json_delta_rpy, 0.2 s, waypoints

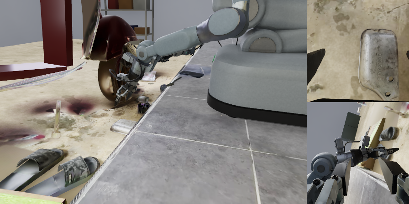R 352 -66 344, 40 91 -10, 28 -23 -93, 41. L 449 202 162, 47 3 -88, -12 -99 -10, 101. Camera 1 1078 578, 28 -88 -39, -95 -31 1

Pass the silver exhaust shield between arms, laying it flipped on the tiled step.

{"right": {"position": {"x": -4.6, "y": 24.5, "z": -5.5}, "rotation": {"roll": 5.3, "pitch": 2.4, "yaw": 1.7}, "grip": 0.40}, "left": {"position": {"x": -5.1, "y": -12.1, "z": -22.7}, "rotation": {"roll": -0.4, "pitch": -0.6, "yaw": -0.8}}}
